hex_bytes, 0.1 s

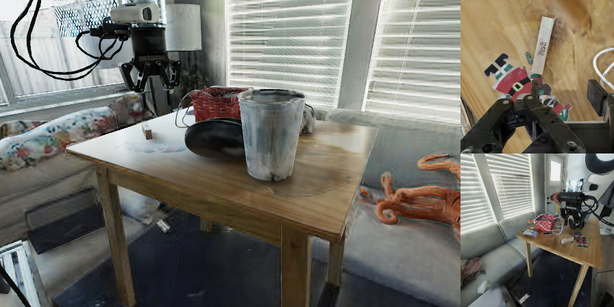R -181 144 657, 0 100 -1, 82 1 57, 55. Camera 231, -1 39 92, 100 1 0

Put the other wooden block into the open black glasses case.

8317E28258037FF84A613
